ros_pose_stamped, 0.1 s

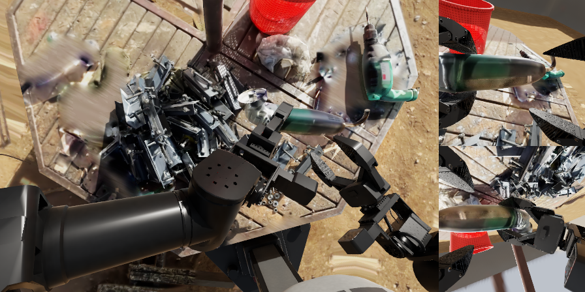R 304 -142 249, 89 37 -26, 35 -21 91, 91. L 389 -82 221, 41 -68 -61, -61 29 -74, 62. Camera 343 116 752, 3 -4 -100, -24 -97 3
right_pose: {position: {x: 0.3043, y: -0.1416, z: 0.2490}, orientation: {x: 0.544, y: 0.577, z: 0.556, w: 0.251}}
right_gripper: {position: 0.0913}
left_pose: {position: {x: 0.3888, y: -0.0824, z: 0.2209}, orientation: {x: -0.401, y: 0.801, z: -0.443, w: 0.033}}
left_gripper: {position: 0.0624}

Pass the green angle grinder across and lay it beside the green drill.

right_pose: {position: {x: 0.3096, y: -0.1356, z: 0.2489}, orientation: {x: 0.535, y: 0.586, z: 0.554, w: 0.251}}
right_gripper: {position: 0.0924}
left_pose: {position: {x: 0.3938, y: -0.0850, z: 0.2261}, orientation: {x: -0.399, y: 0.800, z: -0.446, w: 0.034}}
left_gripper: {position: 0.0210}
